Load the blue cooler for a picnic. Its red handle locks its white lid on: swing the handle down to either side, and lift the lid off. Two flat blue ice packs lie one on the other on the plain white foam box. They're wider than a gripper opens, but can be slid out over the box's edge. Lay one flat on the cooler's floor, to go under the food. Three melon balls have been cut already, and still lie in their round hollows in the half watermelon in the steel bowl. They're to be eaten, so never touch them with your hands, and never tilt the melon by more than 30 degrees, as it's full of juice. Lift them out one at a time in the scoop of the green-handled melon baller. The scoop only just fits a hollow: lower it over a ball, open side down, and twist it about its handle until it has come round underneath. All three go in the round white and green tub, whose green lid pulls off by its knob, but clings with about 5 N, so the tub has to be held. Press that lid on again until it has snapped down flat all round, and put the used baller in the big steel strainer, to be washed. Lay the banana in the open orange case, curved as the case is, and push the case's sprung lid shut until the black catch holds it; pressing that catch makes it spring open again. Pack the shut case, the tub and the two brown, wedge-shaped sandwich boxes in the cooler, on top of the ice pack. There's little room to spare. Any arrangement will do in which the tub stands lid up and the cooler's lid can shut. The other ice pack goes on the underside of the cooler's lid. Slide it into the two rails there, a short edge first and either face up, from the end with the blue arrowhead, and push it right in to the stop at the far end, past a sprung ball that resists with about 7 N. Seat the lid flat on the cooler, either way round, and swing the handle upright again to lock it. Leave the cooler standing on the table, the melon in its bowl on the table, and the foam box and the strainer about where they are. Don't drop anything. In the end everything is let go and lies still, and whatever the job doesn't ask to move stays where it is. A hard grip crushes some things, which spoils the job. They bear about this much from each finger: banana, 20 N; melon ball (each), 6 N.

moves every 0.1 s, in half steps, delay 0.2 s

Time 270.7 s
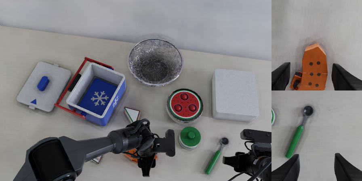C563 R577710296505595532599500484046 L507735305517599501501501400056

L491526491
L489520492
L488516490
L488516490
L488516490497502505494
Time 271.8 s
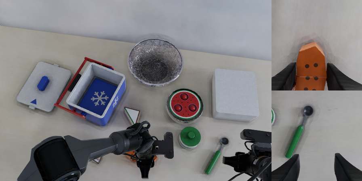C563 R577710296505595532599500484046 L506739303515599500502500400037

L500500500500500500488
L498500500500500500494
L498500500500500500494
L500500500500500500494
L500500500500500500504
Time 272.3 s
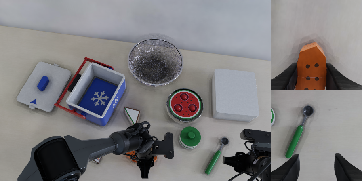C563 R577710296505595532599500484046 L506739303516599500501500400036

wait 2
L495472507500496500500
L490442516500492498500
L474414540497478494500
L462396567498466488500
L456390584498456484500
L455390588497452482500
L455392588497452482500
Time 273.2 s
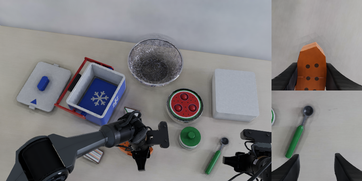C563 R577710296505595532599500484046 L500727311519598501515498401036

L452394586495452483500
L456410580495456483500
L459426573496458484500
L466444558496466486500
L467454562494466487500
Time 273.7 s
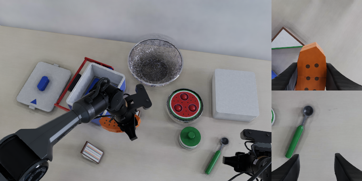C563 R577710296505595532599500484046 L490711329527596505545492411036

L464458568494464487500
L470466557494470489500
L467478562493468491500
L464486566490464489500
L470488555491470491500
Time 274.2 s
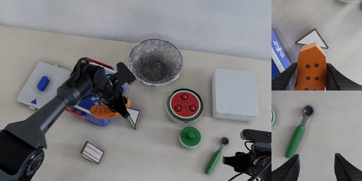C563 R577710296505595532599500484046 L483706341532594507562485423036

L468490557493468491500
L470490555493470491500
L472490553493472491500
L480488541495478493500
L483488535495482493500
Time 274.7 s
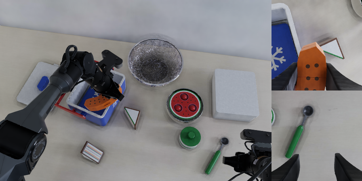C563 R577710296505595532599500484046 L477707353535593509576478439036

L486486530497484494500
L488486528497486494500
L489486524497486494500
L491484522497488494500
L491484520497488494500
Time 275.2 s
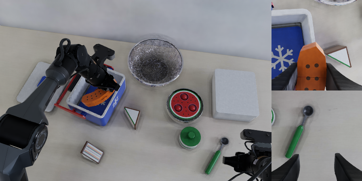C563 R577710296505595532599500484046 L473708358536593509581474447036

L491484520499490496500
L491484520499490496500
L495484517499490496500
L498484512499492496500
L499482508
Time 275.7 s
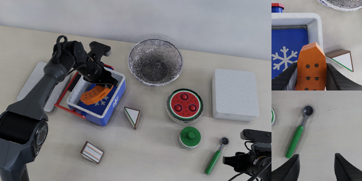C563 R577710296505595532599500484046 L472709361536593509583472452036

L501482506
L501482506
L501482506
L501484504
L500490502
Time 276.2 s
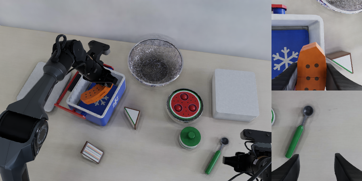C563 R577710296505595532599500484046 L472708362537592510584471453036

L500494500
L500494500
L500496500
L500496500
L500496500
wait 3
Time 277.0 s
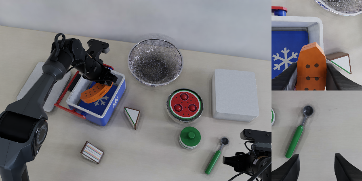C563 R577710296505595532599500484046 L472707362537592510584471454036

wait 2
L501524504494500501500
L502546510490500502500
L501566508484502502500
L498582502482504503500
L498580498484504502500
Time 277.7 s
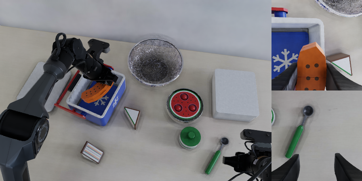C563 R577710296505595532599500484046 L472711364537593507584470455036

L500570498490504502500
L500548500
L502544498
L502544498
L501546496
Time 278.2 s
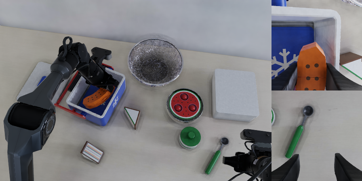C563 R577710296505595532599500484046 L472721363537593500584467457036

L501540496
L502534490
L502530486
L501528482
L501524482
